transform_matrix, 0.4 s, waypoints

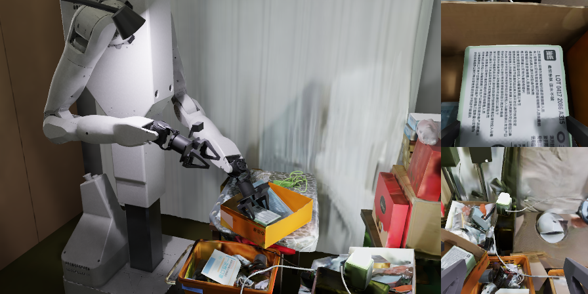R 441 -253 358, 93 -2 -36, -2 -100 2, 89. L 563 -47 68, 58 -28 -77, -45 -89 -1, 82. Base. Camera 914 -1439 875, -33 88 -34, 94 35 0
right matrix: 0.360 -0.017 0.933 0.441 0.012 -1.000 -0.022 -0.253 0.933 0.019 -0.360 0.358; gripper: 0.089
left matrix: 0.682 -0.449 0.577 0.563 -0.350 -0.893 -0.282 -0.047 0.642 -0.009 -0.767 0.068; gripper: 0.082
base: 0.000 0.000 0.000

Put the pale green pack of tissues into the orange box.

right matrix: 0.362 -0.017 0.932 0.441 0.012 -1.000 -0.023 -0.253 0.932 0.019 -0.362 0.357
left matrix: 0.684 -0.443 0.580 0.562 -0.343 -0.897 -0.280 -0.049 0.644 -0.008 -0.765 0.070; gripper: 0.071
